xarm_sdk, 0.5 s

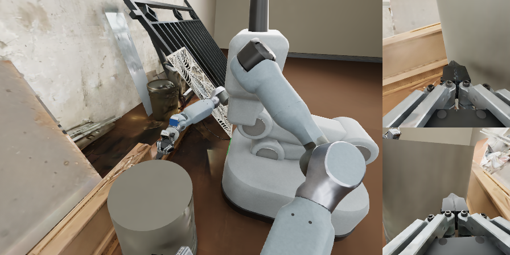R 328 324 303, -3 99 -13, 99 5 13, 0. L 164 650 297, 93 -22 -30, -28 -94 -18, 0. Camera 0 819 860, 26 -80 -55, -95 -31 0
right.set_servo_cartesian([328.0, 324.4, 302.7, 135.0, -79.3, 137.2])
right.set_gripper_position(0)
left.set_servo_cartesian([163.7, 649.8, 297.1, -149.4, -69.4, -45.7])
left.set_gripper_position(0)

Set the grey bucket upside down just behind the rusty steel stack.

right.set_servo_cartesian([322.9, 336.0, 300.0, 134.4, -79.1, 137.9])
left.set_servo_cartesian([165.0, 651.0, 298.1, -149.2, -69.5, -46.0])
